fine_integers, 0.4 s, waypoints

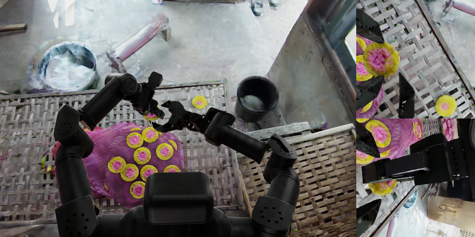R 502 114 109, 37 79 -50, 91 -42 0, 88. L 511 130 96, 13 -5 -99, -43 -91 -1, 72. Camera 31 -18 1283, 36 2 -93, 1 -100 -2
50202,11419,10884,-19683,-12556,-11396,8767,51069,12999,9590,30350,-6783,2120,7166

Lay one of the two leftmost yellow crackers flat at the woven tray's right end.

51307,13841,9629,-19679,-12548,-11376,7652,51069,12999,9590,30360,-6755,2125,6896
